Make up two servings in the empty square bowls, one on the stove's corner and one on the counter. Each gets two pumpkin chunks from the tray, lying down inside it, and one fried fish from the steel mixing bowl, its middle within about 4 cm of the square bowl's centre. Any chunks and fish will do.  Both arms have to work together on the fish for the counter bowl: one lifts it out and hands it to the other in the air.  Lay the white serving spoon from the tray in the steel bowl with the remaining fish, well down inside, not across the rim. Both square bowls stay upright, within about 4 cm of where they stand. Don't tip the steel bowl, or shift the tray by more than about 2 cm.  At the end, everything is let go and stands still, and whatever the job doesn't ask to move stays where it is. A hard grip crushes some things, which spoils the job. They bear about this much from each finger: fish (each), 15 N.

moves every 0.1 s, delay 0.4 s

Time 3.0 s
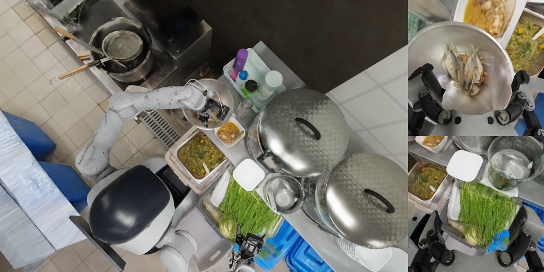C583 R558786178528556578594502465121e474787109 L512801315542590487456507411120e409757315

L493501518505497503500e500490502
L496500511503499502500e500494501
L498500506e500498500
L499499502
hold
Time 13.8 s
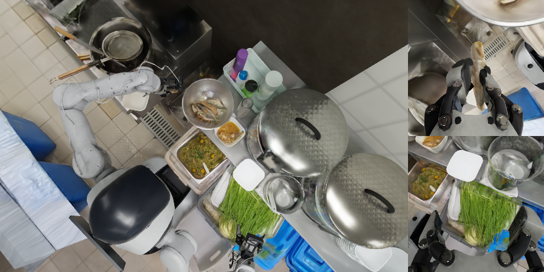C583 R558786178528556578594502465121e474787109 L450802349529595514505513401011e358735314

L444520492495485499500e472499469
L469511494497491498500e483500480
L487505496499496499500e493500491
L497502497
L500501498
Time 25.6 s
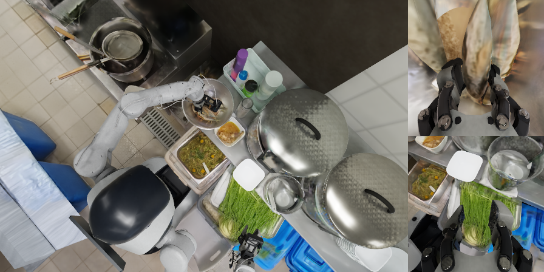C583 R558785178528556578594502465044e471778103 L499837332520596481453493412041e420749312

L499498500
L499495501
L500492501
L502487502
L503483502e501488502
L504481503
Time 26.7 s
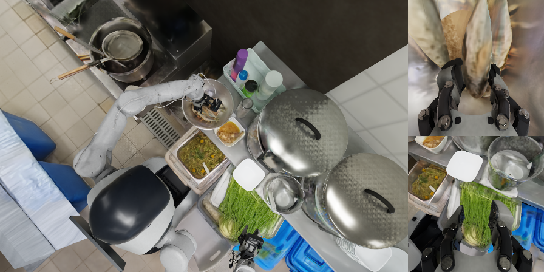C583 R558785178528556578594502465044e471778103 L498833332519596481453492412041e419746313

L503486502
L503483501500501499500
L504480502
L504480501500501498500
L503480501
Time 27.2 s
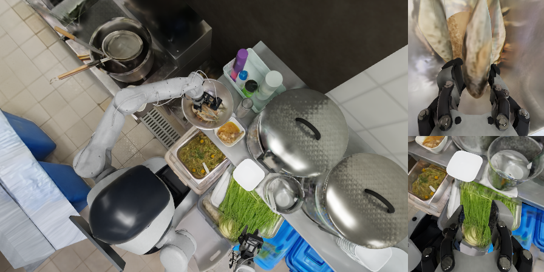C583 R558785178528556578594502465044e471778103 L498826332518596481453492412041e417742315

L502480501501501498500
L503480502501502498500
L503482502
L503481502501504496500
L502481502503507494500
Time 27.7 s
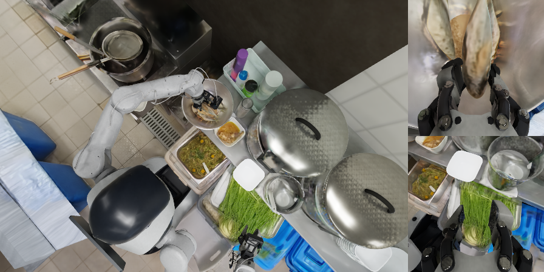C583 R558785178528556578594502465044e471778103 L498819332519596481451492413041e416738316

L502480501503508493500
L502480500503508494500
L502480501504510492500
L502480502505513490500
L502486501503509493500
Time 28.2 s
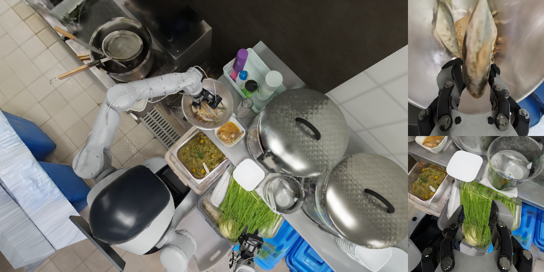C583 R558785178528556578594502465044e471778103 L498812333522596483444498417041e412735317

L502487500503510493500
L501487500505514491500
L500486501505515490500e487478501
L499486502506516491500e488479500
L499487504506515491500
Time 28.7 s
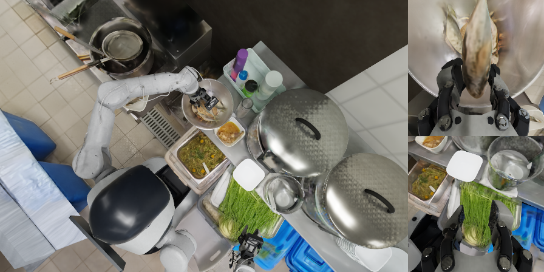C583 R558785178528556578594502465044e471778103 L498805333530594485431511429041e404732319

L499488503505515490500
L500490501505515489500
L500490501505515489500e489489500
L500490500505515490500e492483498
L498490504507514492500
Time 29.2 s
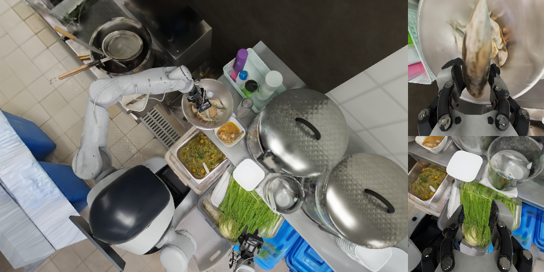C583 R558785178528556578594502465044e471778103 L497801334541590485417530453041e398728320

L500492503504508494500
L500493502503507494500
L501492502504510493500
L500492503503509494500e498491498
L501491504503509494500e499491498
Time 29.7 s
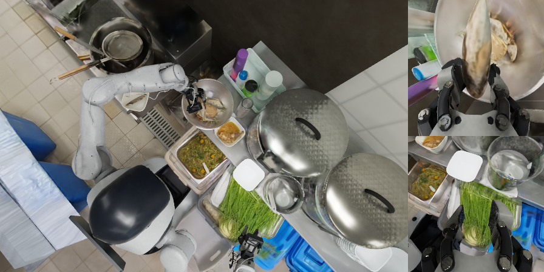C583 R558785178528556578594502465044e471778103 L497798334551584481414548480041e393725320

L500492505505509493500
L501492503505509493500
L500494502502506496500
L501493502502506496500
L501492503504508494500
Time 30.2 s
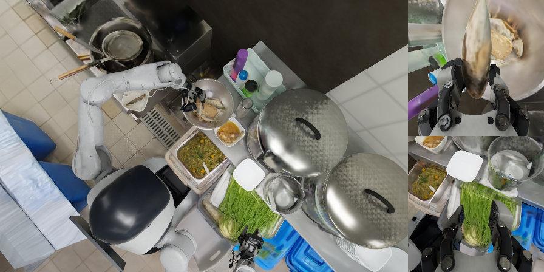C583 R558785178528556578594502465044e471778103 L496796334556579476418557498041e391723320

L501492503504510493500
L501493504503505495500
L500495504503505496500
L500493502503509494500
L500493504503508494500
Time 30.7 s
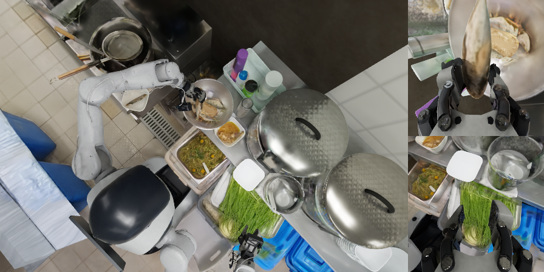C583 R558785178528556578594502465044e471778103 L496794334559576473424564512041e390723320

L501496503502503497500
L501497502
L501497502
L501497502
L501497502
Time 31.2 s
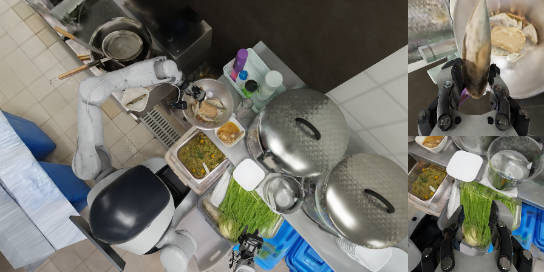C583 R558785178528556578594502465044e471778103 L496792335562572468433569526041e390724320

L501497502
L501497501
L501498500
hold
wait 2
R500503501500500501500e501501500
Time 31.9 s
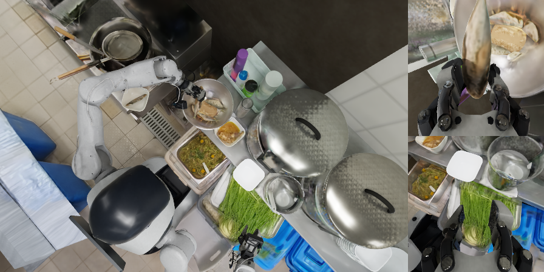C583 R558785178528556578594502465044e471778103 L496792335562572468433570526041e390724320

R500509505501501503500e501505503
R499518511502502506500e502512508
R498526517502502508500e503519512
R496532525503502510500e505524517
R493534534504501511500e506527521
R489535543504500512500e508530525
R485533552504498512500e511530528
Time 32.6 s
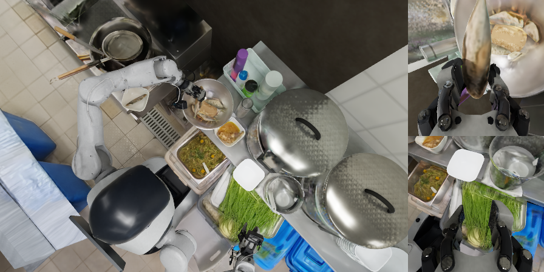C583 R558789180527556578593506464044e472780104 L496792335562572469433570526041e390724320

R481529559504497512500e513530531
R476523564503495511500e514528533
R472517566503493510500e515526535
R470510566502492508500e516523536
R470504563501492506500e516519535
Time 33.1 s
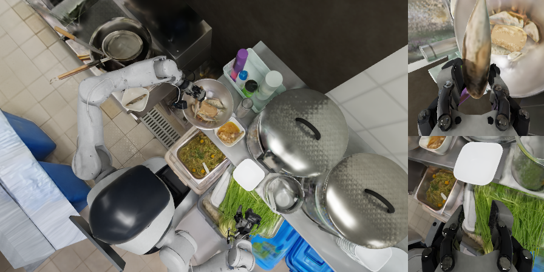C583 R553808200516558580589527463044e476794116 L496792335562572469433570526041e389724320

R469499558501492504500e515515532
R471497549501493503500e512512528
R474496540501493502500e510509524
R481495530501495501500e508506519
R488497518e505503512
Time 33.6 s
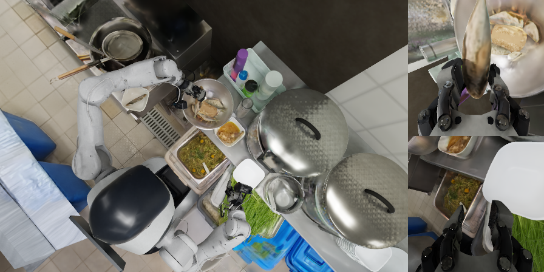C583 R540815229500558582588539472044e483805132 L496792335562572469433570526041e389724320

R495499507e503501505
R498499502
R500499501
R500499501
hold
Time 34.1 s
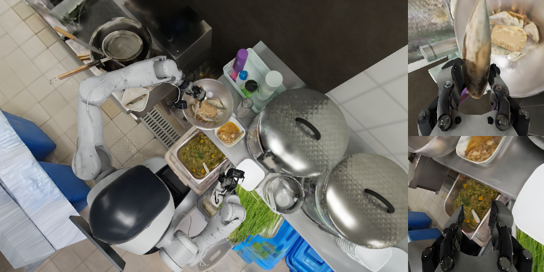C583 R529814246491557581589542480044e487808142 L496792335562572469433570526041e389724320

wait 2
R499499506500499502500e504501505
R499497519502500506500e507504516
R498494536505501510500e510507530
R494488554507500514500e513507545
R487481569507498516500e519504557
R480473580506495516500e522498565
R471466584505493515500e524491570
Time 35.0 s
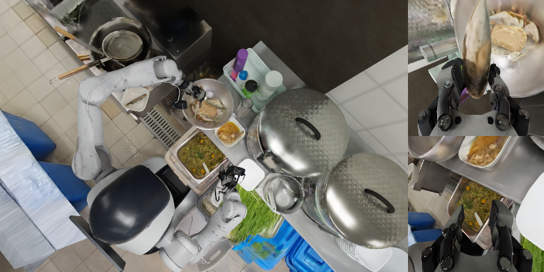C583 R529813251489555583586547480044e489809147 L496792335562572469433570526041e389724320

R464460583502492513500e523483570
R459459575500490509500e521476567
R458460565499490505500e518472560
R462467552497492503500e514472549
R469475537497494501500e509476537
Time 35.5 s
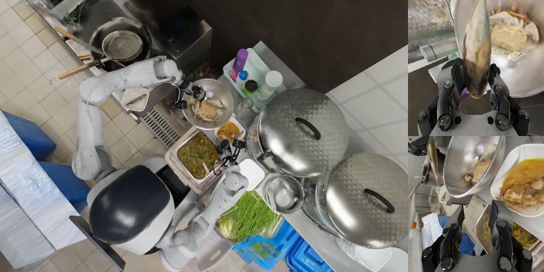C583 R519802288470542586570571489044e498808175 L496792335562572469433570526041e389724320

R481485521498496500500e505484522
R492494509e502493509
R498499502
hold
hold
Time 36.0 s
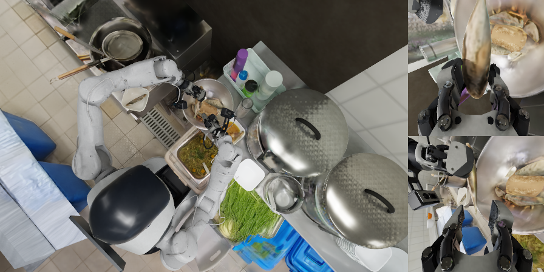C583 R502787313456542579564576495044e505797199 L496792335562572469433570526041e389724320

hold
L503497496
L505495491
L507493488
Re512497494 L507493487
Re515496493 L507493488
R504502500 L507494488
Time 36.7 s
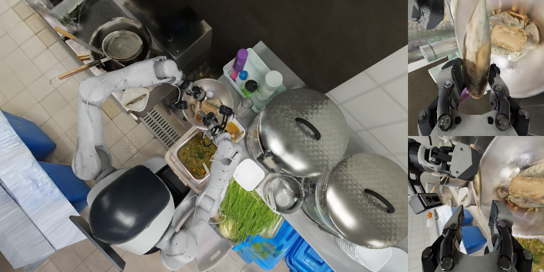C583 R500786315455543579565576495044e506796202 L496792335562572469433570526041e389724320

L505496492
L504497493
Re512496494 L504497493
Re513496493 L505496491
R502502499 L505496492
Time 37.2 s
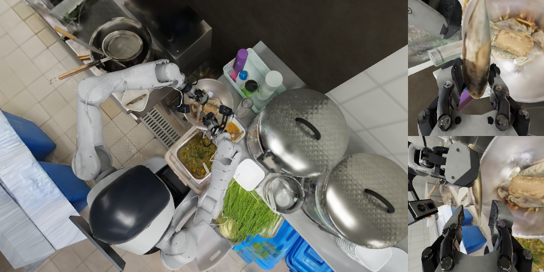C583 R500786315455543578565576495044e509795200 L499788329563571469433570526041e390722319

L504497493
L504497493
L504497494
Re509497495 L503497494
Re509496495 L503498495
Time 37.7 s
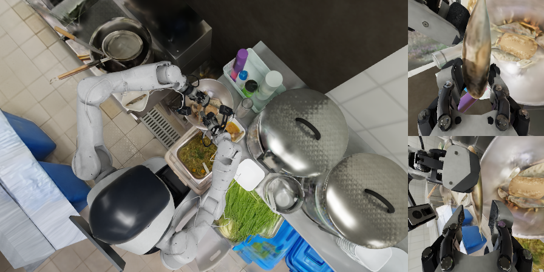C583 R500786315455543578565576495044e511794199 L501787327563571469433570526041e390721319

L502499496
L502499497
L502499496
L503498495
L503498495
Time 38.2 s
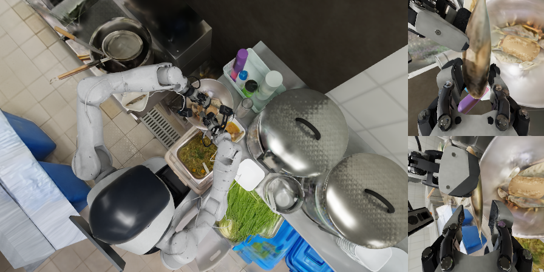C583 R500786315455543578565576495044e513793198 L502785324563571469433570526041e390721319

L503498496
Re507497497 L503498496
Re507497497 L503498495
L502498495
L502498495
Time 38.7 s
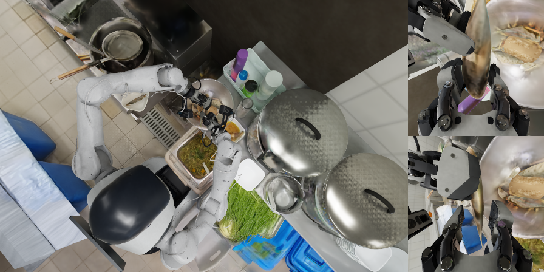C583 R500786315455543578565576495044e514793198 L503785323563571469433570526041e391720319

L502498496
L502499498
hold
R500500500500500500495
R500500500500501499495
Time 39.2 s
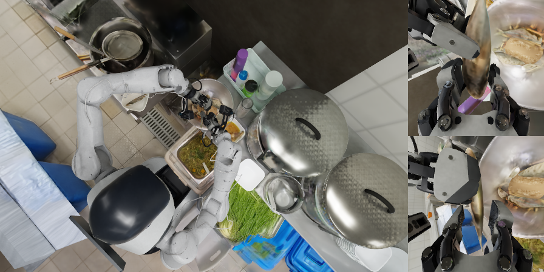C583 R500786315455543578565576495044e515792197 L504784321563571469433570526041e391720319

R500500500500501500494
R500501500500500500494
R501501500500500500494
R501501500500500500494
R500501500500500500494
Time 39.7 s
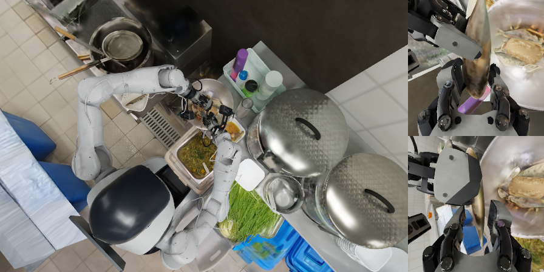C583 R500785315456543579565576495039e515792197 L504783321562572469433570526041e391720319

R500501500500500500494
R500501500500500500494
R500500500500500500494
R500500500500500500494
R500500500500500500494
